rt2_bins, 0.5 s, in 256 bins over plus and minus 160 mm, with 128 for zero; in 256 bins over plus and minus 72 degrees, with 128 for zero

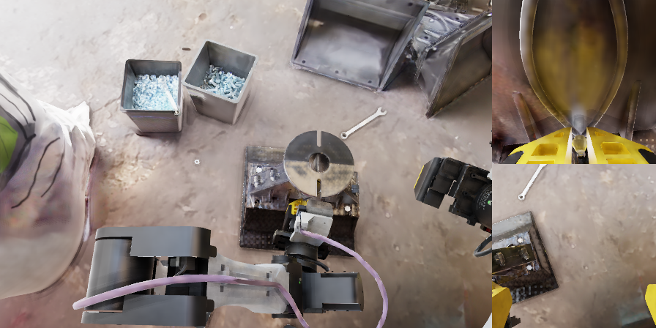R 275 -215 299, 46 -2 -89, -1 -100 1, 94. L 240 -24 100, 94 20 -27, 20 -98 -3, 10. Camera 17 30 785, 35 11 -93, 37 -93 3

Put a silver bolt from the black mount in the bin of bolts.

0 128 128 128 128 128 128 0 128 129 128 128 128 128 241
